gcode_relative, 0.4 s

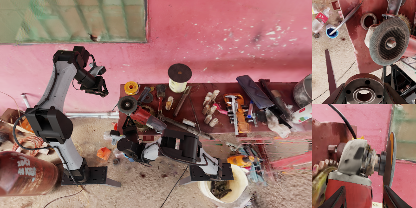R 254 97 70, 97 17 -16, 15 7 99, 39. L 350 212 199, -3 -38 -92, -19 -90 38, 38. Camera -90 -17 914, 46 -3 -89, -3 -100 2

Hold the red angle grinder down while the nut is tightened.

T1 G91 G1 X-4.0 Y-35.2 Z17.9 A8.7 B18.3 C6.7 S81.9
T2 G91 G1 X-8.6 Y-41.7 Z-7.0 A11.0 B6.0 C27.4 S0.0
